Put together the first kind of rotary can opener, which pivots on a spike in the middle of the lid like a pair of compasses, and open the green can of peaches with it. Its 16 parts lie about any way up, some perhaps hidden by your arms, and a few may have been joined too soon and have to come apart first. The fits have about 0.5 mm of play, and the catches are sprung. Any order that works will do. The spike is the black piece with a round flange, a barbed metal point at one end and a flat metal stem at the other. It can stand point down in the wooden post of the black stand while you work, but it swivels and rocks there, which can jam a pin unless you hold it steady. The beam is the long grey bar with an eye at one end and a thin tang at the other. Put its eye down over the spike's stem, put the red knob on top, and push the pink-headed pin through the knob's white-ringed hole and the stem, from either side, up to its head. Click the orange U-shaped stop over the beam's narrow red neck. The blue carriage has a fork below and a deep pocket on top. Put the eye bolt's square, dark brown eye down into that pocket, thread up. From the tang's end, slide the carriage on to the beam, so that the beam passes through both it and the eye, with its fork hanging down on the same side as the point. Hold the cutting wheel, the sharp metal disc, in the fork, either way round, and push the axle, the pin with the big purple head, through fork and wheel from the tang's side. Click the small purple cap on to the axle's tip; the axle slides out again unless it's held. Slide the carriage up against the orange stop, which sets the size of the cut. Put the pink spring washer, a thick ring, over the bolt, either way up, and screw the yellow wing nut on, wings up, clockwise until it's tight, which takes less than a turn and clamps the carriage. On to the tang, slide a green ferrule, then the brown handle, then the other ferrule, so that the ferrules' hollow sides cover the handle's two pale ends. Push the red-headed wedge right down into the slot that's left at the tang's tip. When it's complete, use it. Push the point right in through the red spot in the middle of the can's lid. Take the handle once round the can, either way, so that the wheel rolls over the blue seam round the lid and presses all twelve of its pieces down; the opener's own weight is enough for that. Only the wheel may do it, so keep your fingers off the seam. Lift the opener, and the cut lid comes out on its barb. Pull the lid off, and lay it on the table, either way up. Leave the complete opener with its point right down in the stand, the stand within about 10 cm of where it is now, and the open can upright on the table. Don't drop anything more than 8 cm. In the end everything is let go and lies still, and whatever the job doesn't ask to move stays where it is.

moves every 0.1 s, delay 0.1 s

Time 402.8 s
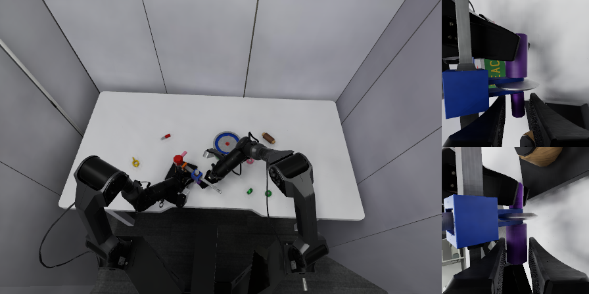C560 R486717333434562456540577549021 L480723342567546558468589466021

R502501502 L497499502
R502501501 L496499502
R502501501 L495499503
R502501501 L495499503
R502501502 L495499503
R502501502 L491496499
R502501501 L487494495
R502501501 L486492493
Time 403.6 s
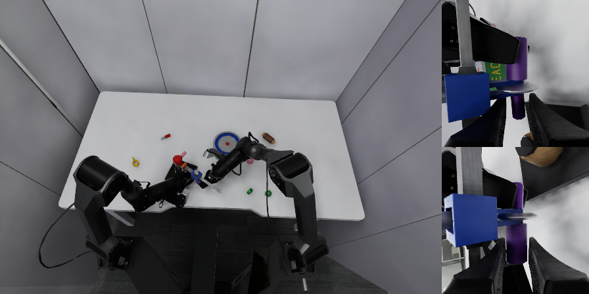C560 R485717333434562457540577549021 L479723341568546558468589467020

R502501501 L489494495
R502501502 L491495496
R502501501 L491496496
R502501501 L490495495
R502501501 L490495495
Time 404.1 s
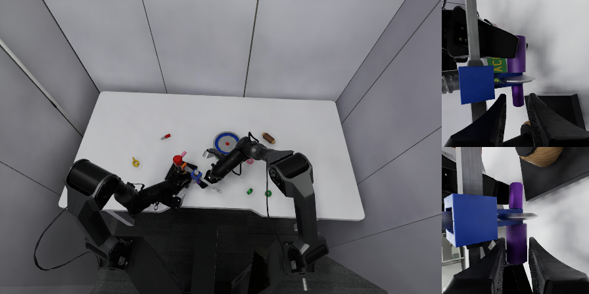C560 R485717333434562457540577549021 L476720339568545558468589468020

R502501501 L490496495
R502501501 L491497496
L493499498
L495501499
L496502500
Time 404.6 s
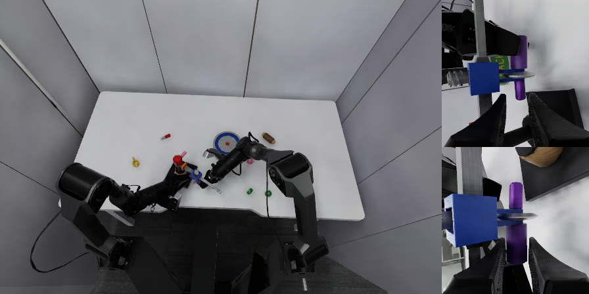C560 R485717333434562457540577549021 L474718337568544558469590468020

L496502500
L496502500
L495502501498498501500
L495502501498498501500
L495501500
L496501500
L496501501
L496502501
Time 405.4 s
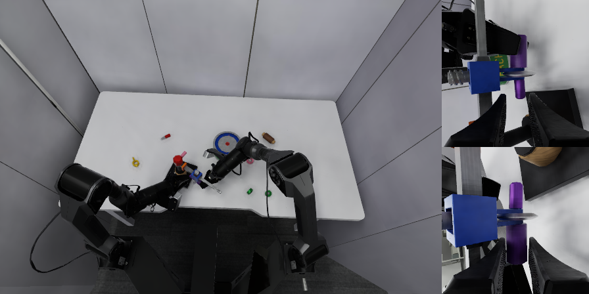C560 R486717333435562457540577550021 L474718337568545558468589468020

L496502501
L496501501
L496502501
L496502501
L496501501
L496501501
L496501501
L496501501
L496501501
L496501501
L496501501
L496501501
L497501500
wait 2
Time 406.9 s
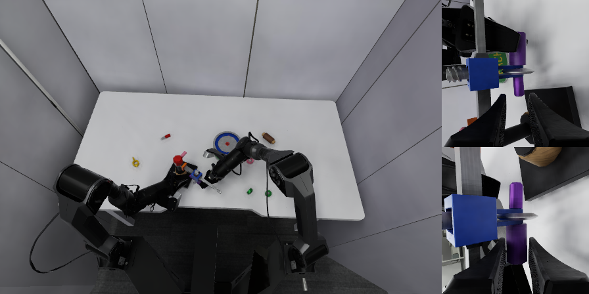C560 R486717333435562457540577550021 L473718337567546558468589466020

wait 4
L496500498494494499529
L493500495487488498529
R500500500500500500514 L487501494480481496517
R500500500500500500508 L483502494475476494500
R500500500500500500505 L480504495474473492500
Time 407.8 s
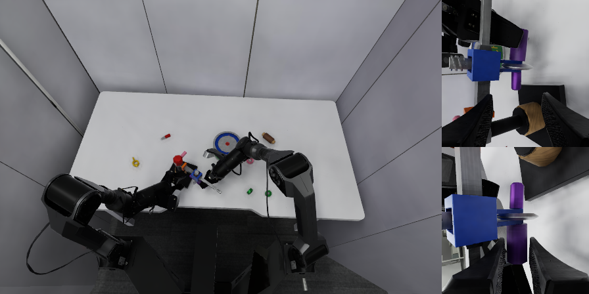C560 R486717333435562457540577550026 L471718335560553560476584451049

L479504496474472491500
R507494504 L479504498475471490500
R514489509 L480503499476471490500
R525491517500504494523 L482500503478471489500
R533496523500509489523 L483499504479470489500
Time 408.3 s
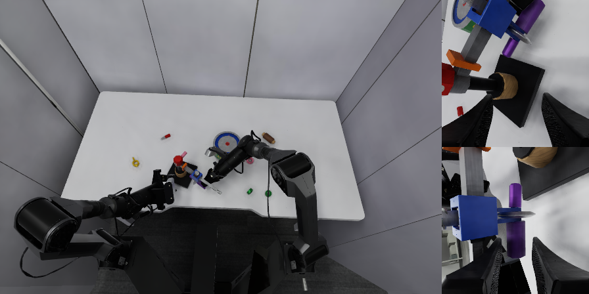C560 R488716335434563458541576550033 L462719332542569559510561422049

R547500531501516481513 L484498506479470488500
R557503538503521477500 L483498507480469488500
R565504539506524473500 L483497508481468488500
R569504536507526472500 L483497509481469489500
R567502531511526472500 L483496510482468489500
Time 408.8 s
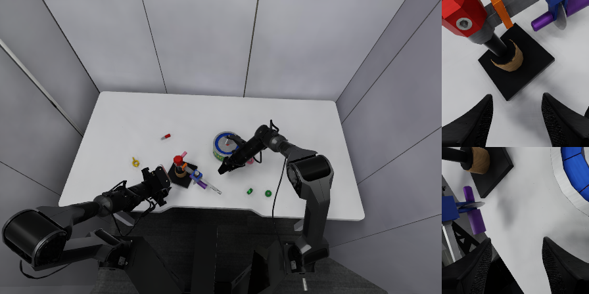C560 R509715349446580476569559541051 L455719333528580552551534421049

R564499528514526473500 L484495512482468489500
R555498524518523474500 L483494513483467489500
R547497522521520474500 L482494515483467490500
R529508524521518476500 L480497516483467491500
R515519526519516478500 L478499518482468492500
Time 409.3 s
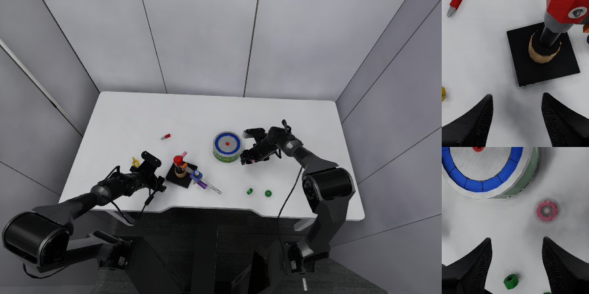C560 R533714359477597508595521524051 L449716339518589543585508449049

R505526524513513484500 L476500520482467492500
R502528521507511489500 L474500521483467492500
R501521512503507494500 L471502523483466493500
R500511508502504498500 L467504525483466493500
R498504506 L463509527483467495500
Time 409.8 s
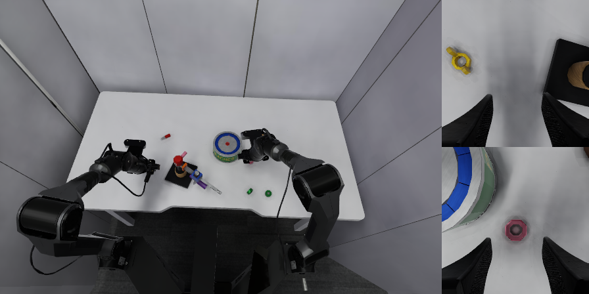C560 R537722366500598521599498510051 L437715349509596527600492494049

R496502504 L459513528482467496500
R497502503 L461519526482471499500
R497502503 L463523523482475501500
R497503503 L474523517485483503500
R497502503 L483522512487489504500
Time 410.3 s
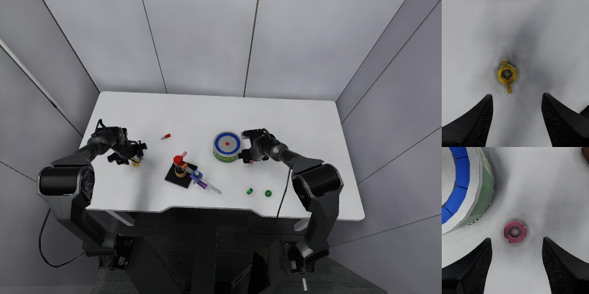C560 R537722367500597522600498509051 L421722361504600507592494538049

R497502503 L492514507492495503500
R497502503 L497508503496498502500
R497503503 L500503502
R497503503 L501502502
R497502503 L501502502
